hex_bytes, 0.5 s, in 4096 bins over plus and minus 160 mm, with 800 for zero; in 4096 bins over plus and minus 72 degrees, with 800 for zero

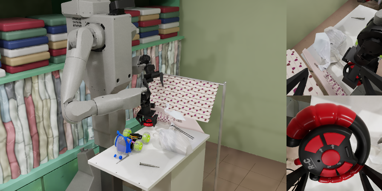R 29 827 1733, 11 99 13, 91 -5 -41, 81. L 78 600 1802, 28 60 -75, -96 22 -19, 89. Camera 882, 0 34 94, 100 0 0

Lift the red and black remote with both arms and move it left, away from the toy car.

7F98129357F37567AC35085673C78186A7DC7B9001
